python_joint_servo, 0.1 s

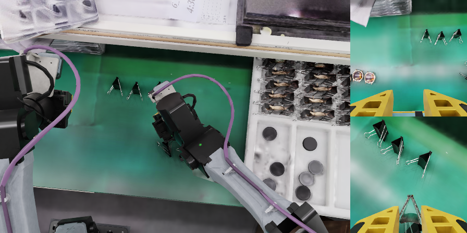R joints 43 94 63 -19 4 5, 323 59 120, 52 39 -76, 60 -80 0, 17. L joints 12 77 99 -84 6 12, 274 273 309, 49 1 -87, -1 -100 -1, 25. Camera 57 10 1046, 27 3 -96, 10 -100 0
right.servo_j([0.756, 1.637, 1.102, -0.334, 0.067, 0.089])
right.gripper.move(0.017)
left.servo_j([0.213, 1.342, 1.726, -1.458, 0.096, 0.203])
left.gripper.move(0.025)

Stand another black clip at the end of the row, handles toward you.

right.servo_j([0.786, 1.761, 1.151, -0.297, 0.352, 0.441])
right.gripper.move(0.000)
left.gripper.move(0.026)
